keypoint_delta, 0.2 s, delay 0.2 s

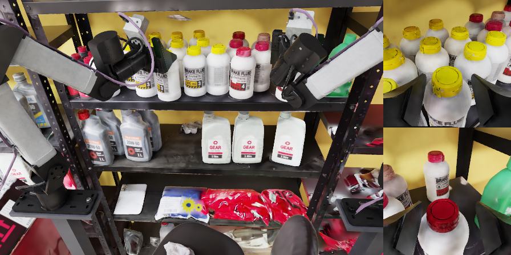R 300 298 761, 49 -17 86, 87 -2 -50, 76. L -95 300 788, 61 -15 78, 79 0 -62, 66. Camera 450, -2 59 80, 100 4 0

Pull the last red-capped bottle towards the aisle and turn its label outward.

R491500499507499494488500507 L500500500496500503504500497
